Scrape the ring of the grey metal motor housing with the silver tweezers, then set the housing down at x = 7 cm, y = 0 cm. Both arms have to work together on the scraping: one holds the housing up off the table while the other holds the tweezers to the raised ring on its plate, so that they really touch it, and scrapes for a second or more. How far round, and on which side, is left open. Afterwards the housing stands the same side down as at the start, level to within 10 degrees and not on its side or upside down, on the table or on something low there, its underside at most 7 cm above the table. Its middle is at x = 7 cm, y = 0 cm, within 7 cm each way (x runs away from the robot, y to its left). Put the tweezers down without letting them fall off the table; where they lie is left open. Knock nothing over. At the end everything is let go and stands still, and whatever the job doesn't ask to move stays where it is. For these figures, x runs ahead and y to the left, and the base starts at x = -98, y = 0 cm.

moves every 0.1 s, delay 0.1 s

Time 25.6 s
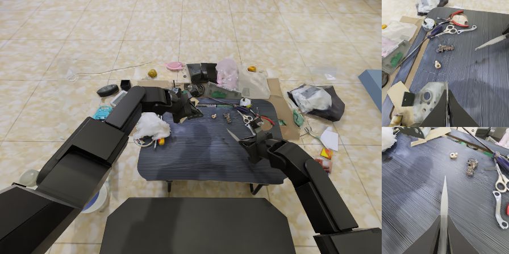C560 R545641315454570555582510557008e593601216 L507633342574564518520504402002e430591272

R498477511498491500493 L508491471509502499499
R498475512498490500493 L509497466508502500499
R496476508496489500493 L509497466509501500499
R497479510497491500493 L509495470507502499499
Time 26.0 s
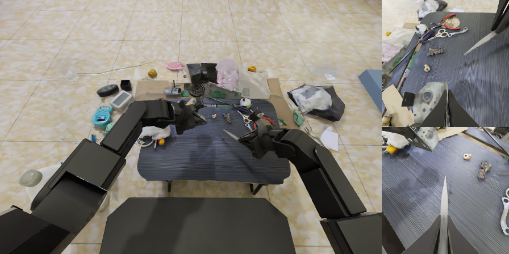C560 R544635315446574540573517567008e598599224 L510632331575562525521514403002e428596261

R496478510496490500493 L509496473506503500499
R495478507493487501493 L507495479506501501499
R493477512493486500493 L505494486504501499499
R492480513493486499493 L502498491
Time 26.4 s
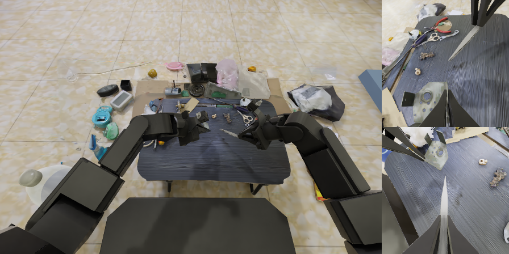C560 R541627315440577521560526576008e602596235 L513632322575560528520520404002e427600253

R484489513496490500493 L499499499
R484499513498495500493e505489530 L498498501
R483503509498497500493e505489525 L499497500
R491500506499496499493 L499498500
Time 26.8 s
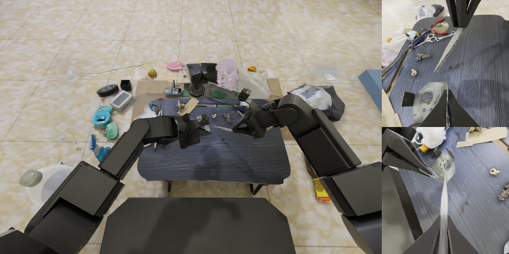C560 R535625318438578507550532581008e603592247 L514632320575560527519520404002e427600251

R494499508 L499498500
R493500508
R491500507e502495511
R489499508e502495512
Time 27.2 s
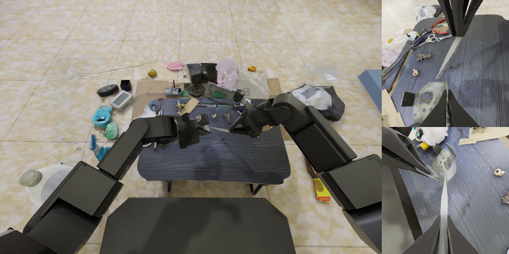C560 R533626319438579505549533581008e604590251 L513631320575560528519521404002e427600251

R493499507
R496500508
R494499507
R495497507
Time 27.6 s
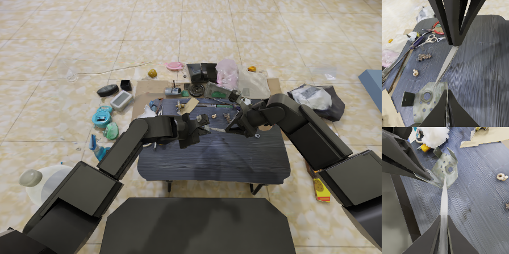C560 R531628320439579504548533581008e604589253 L513631320575560528519521404002e427600251

R495495506e501498507
R496495506e501498506
R498495505
R500494506
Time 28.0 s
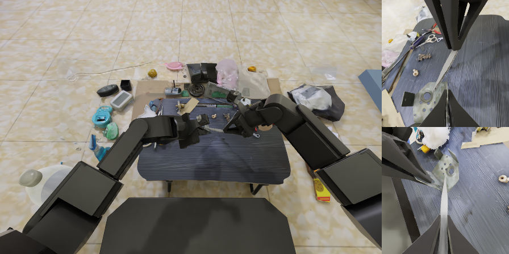C560 R529628320438579504548533581008e603589254 L513631320575560528519521404002e427600251

R499495505
R500497504
R500499502
hold
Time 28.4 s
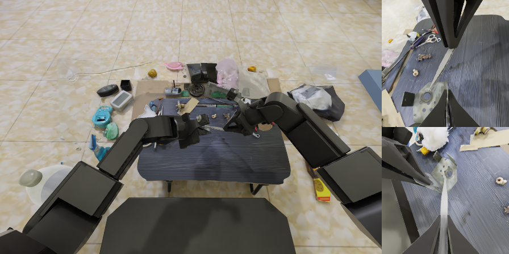C560 R529627321438578505548532582008e603589255 L513631320575560528519521404002e427600251

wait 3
R499504501
R499507502
R499508502
R499511501
R499512500
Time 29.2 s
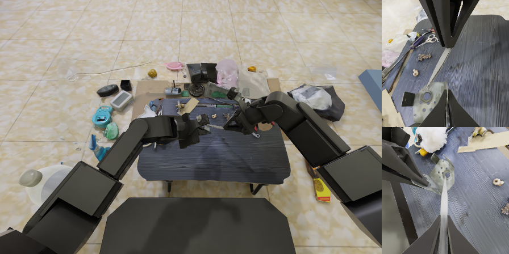C560 R529627322438578506548532582008e603589255 L513631320575560528519521404002e427600251

R498512500
R497512500
R495509499
R495507498
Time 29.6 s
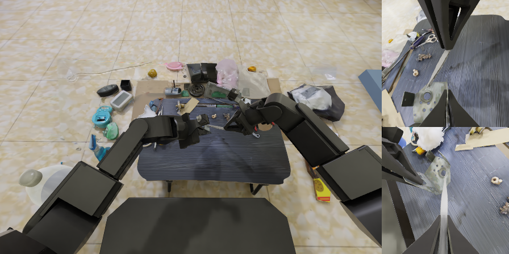C560 R530629323438578507549532581008e603589256 L513631320575560528519521404002e427600251

R496506498
R496506498
R496506498
R497504498
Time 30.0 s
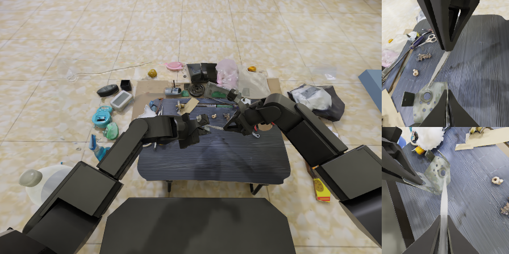C560 R530630323438578506549532581008e603589256 L513631320575560528519521404002e427600251

R499504499
R500504499
R500504499
R500503499
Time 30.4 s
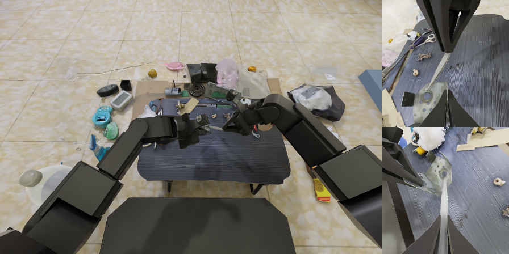C560 R529630323438578506548532582008e602589256 L513631320575560528519521404002e426600251

R500503499
R500503499
R500503499
R500503499
R500502499
R500502499
R500502499
R500502499
R500502499
R500502499
hold
R500502498
R499503497
R498502497
R497502496
R496502496
R495503495
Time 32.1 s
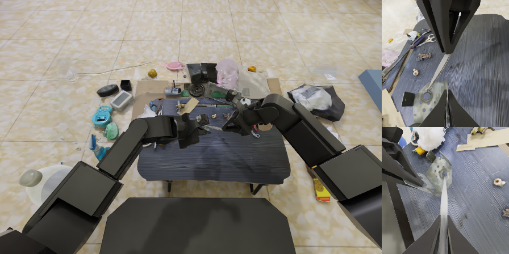C560 R529630323438578506548531582008e602589256 L513631320575560528519521404002e426600251

R494502496
R493502497
R493502499
R495501501
